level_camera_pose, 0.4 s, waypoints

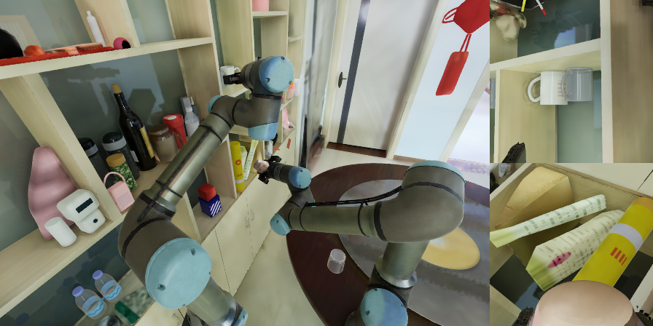R 38 596 860, -42 38 82, -56 60 -57, 68. L -26 148 786, -30 17 94, -95 0 -31, 87. Camera 977, -5 55 84, 100 9 0
R510649465458538582444560443068 L494537446470517594405500469087

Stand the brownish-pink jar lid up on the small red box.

R503646462453530583439557445027 L493537446470517594405499469088
